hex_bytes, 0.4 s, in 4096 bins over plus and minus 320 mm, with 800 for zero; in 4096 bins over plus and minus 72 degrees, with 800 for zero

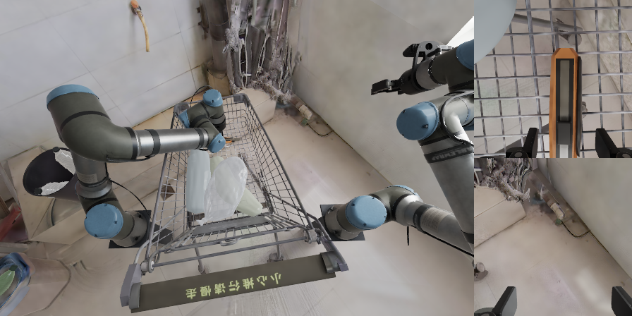R 508 587 536, 0 87 49, 100 0 0, 87. L -107 978 595, 0 100 1, -7 -1 100, 57. Camera 1429, -2 90 44, 100 2 0

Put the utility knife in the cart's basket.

80080080080080080000980080578580080080059F
